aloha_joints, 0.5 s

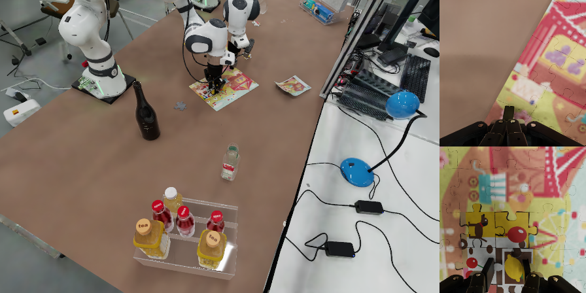R joints 19 23 9 -133 -5 157 -35, 449 -278 16, -1 0 -100, 93 -37 -1, 41. L joints -52 56 -2 -72 4 127 -62, 457 -58 15, -1 2 -100, 14 -99 -2, 0. Camera 851 -1140 873, -20 53 -82, 90 44 6
[-0.903, 0.977, -0.035, -1.265, 0.069, 2.219, -1.083, 0.00, 0.337, 0.406, 0.150, -2.325, -0.090, 2.738, -0.619, 0.45]

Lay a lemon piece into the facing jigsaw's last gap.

[-0.903, 0.984, -0.034, -1.290, 0.070, 2.258, -1.084, 0.00, 0.324, 0.403, 0.158, -2.336, -0.078, 2.746, -0.629, 0.01]
